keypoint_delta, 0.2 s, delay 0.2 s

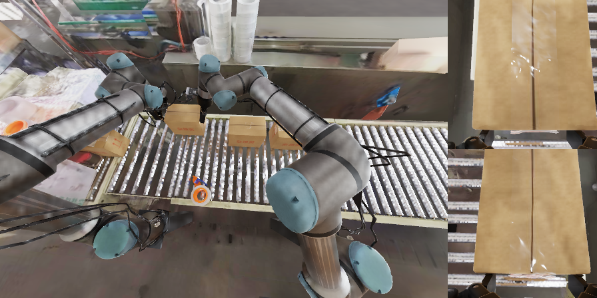R -141 591 461, -25 97 2, 7 0 100, 88. L -355 595 479, 15 99 -2, -8 -1 -100, 88. Camera 740, -3 92 39, 100 4 0

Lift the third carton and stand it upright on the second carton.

R517470484498500500497499501 L529470485505500502505498502
